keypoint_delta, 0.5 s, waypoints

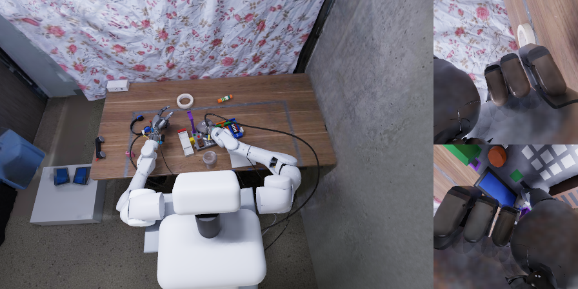R -111 1263 746, -6 98 17, 33 18 -93, 0, tips -37 -151 228, -39 -159 232, -20 -140 138, -1 -142 133, 16 -149 128. L -282 1143 830, 90 -8 43, -32 55 77, 94, tips -98 111 211, -104 224 214, -43 152 124, -25 150 119, -8 162 111. Camera 1305, -1 88 47, 100 1 0

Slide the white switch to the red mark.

R511476492499499499499499499t500500500 L507487489498547484513563481
